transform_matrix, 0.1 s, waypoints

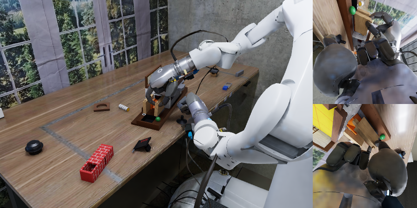R 432 174 89, 10 2 -99, -97 -21 -11, 12, tips -64 -149 226, -63 -170 226, -38 -144 129, -10 -143 128, 2 -156 117. L 340 138 55, 82 -9 -56, 39 -62 68, 71, tips -75 123 224, -74 208 224, -30 148 125, -9 148 127, 6 160 114. Camera -58 863 550, 51 -71 -48, -81 -58 0
right matrix: 0.213 -0.971 0.104 0.432 -0.977 -0.212 0.022 0.174 0.000 -0.106 -0.994 0.089; gripper: 0.012; thumb: -0.064 -0.149 0.226; index: -0.063 -0.170 0.226; middle: -0.038 -0.144 0.129; ring: -0.010 -0.143 0.128; little: 0.002 -0.156 0.117
left matrix: 0.410 0.393 0.823 0.340 0.777 -0.623 -0.089 0.138 0.477 0.676 -0.561 0.055; gripper: 0.071; thumb: -0.075 0.123 0.224; index: -0.074 0.208 0.224; middle: -0.030 0.148 0.125; ring: -0.009 0.148 0.127; little: 0.006 0.160 0.114

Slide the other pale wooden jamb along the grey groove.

right matrix: 0.213 -0.972 0.103 0.432 -0.977 -0.212 0.021 0.173 0.001 -0.105 -0.994 0.088; gripper: 0.000
left matrix: 0.413 0.393 0.822 0.340 0.775 -0.625 -0.091 0.138 0.478 0.674 -0.563 0.054; gripper: 0.074; index: -0.074 0.207 0.224
